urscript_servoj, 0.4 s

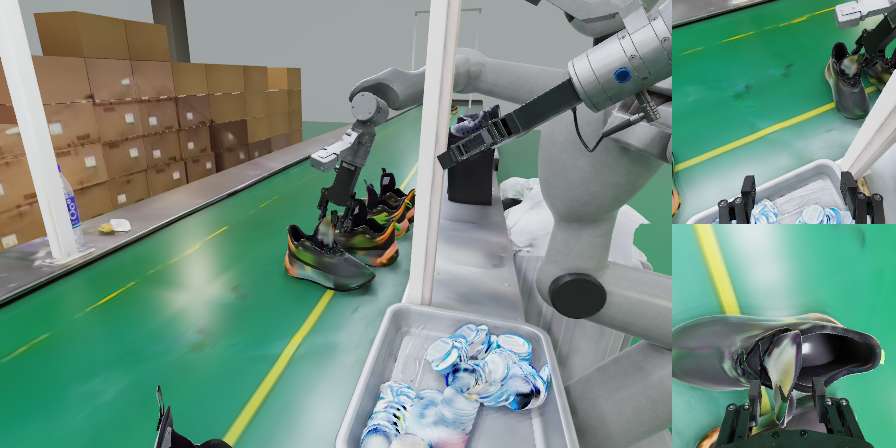R joints 101 -1 -113 -61 72 53 26, 536 104 153, 28 20 -94, 95 -21 24, 43. L joints 70 47 -106 -122 -57 58 -64, 255 425 377, 76 -31 -57, -37 -93 0, 70. Camera 249 939 463, 30 -89 -34, -95 -32 0
servoj([1.7625, -0.0148, -1.9639, -1.0583, 1.2511, 0.9233, 0.4581]) # right
rq_move(101) # right
servoj([1.2175, 0.8134, -1.8560, -2.1250, -0.9968, 1.0045, -1.1147]) # left
rq_move(0) # left

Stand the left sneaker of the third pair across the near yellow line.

servoj([1.7605, -0.0144, -1.9651, -1.0608, 1.2500, 0.9229, 0.4560]) # right
rq_move(255) # right
